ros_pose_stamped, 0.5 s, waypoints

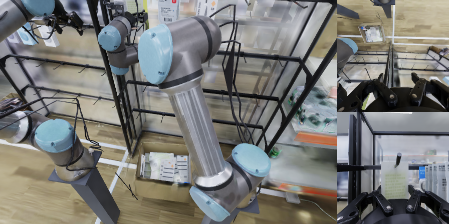R 572 174 1178, 100 -4 1, -4 -100 2, 82. L 370 395 1145, 48 1 -88, -1 100 1, 87. Camera -346 -122 1453, 71 11 -70, 15 -99 0
right_pose: {position: {x: 0.5716, y: 0.1742, z: 1.1784}, orientation: {x: 0.702, y: -0.007, z: 0.711, w: 0.020}}
right_gripper: {position: 0.0819}
left_pose: {position: {x: 0.3696, y: 0.3954, z: 1.1448}, orientation: {x: -0.003, y: 0.969, z: 0.006, w: 0.246}}
left_gripper: {position: 0.0870}

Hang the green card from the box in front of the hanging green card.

right_pose: {position: {x: 0.5688, y: 0.1742, z: 1.1784}, orientation: {x: 0.703, y: -0.008, z: 0.711, w: 0.019}}
right_gripper: {position: 0.0876}
left_gripper: {position: 0.0872}
